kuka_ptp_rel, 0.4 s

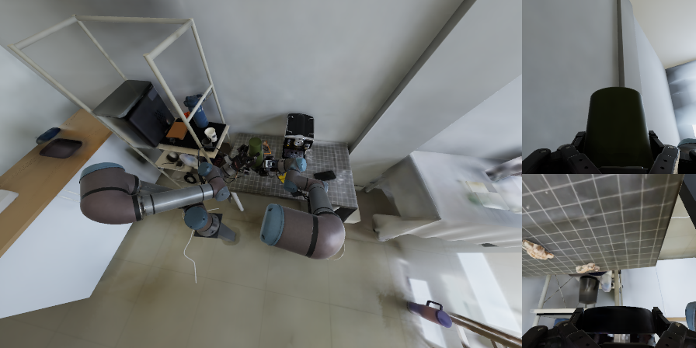R joints 78 -105 146 -137 -31 -83, 368 -13 203, 23 84 -49, -96 27 0, 85. L joints 37 -109 142 -57 95 -2, 374 -8 382, 48 -78 41, -85 -52 0, 78. Camera -159 -95 1037, 49 6 -87, 8 -100 -3

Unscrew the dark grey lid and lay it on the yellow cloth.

R: PTP_REL {A1 1.84, A2 0.84, A3 4.10, A4 -18.60, A5 -3.52, A6 16.30}
R: GRIP(44.5)
L: PTP_REL {A1 -8.36, A2 -2.87, A3 1.64, A4 -0.16, A5 -14.57, A6 7.02}
L: GRIP(38.0)
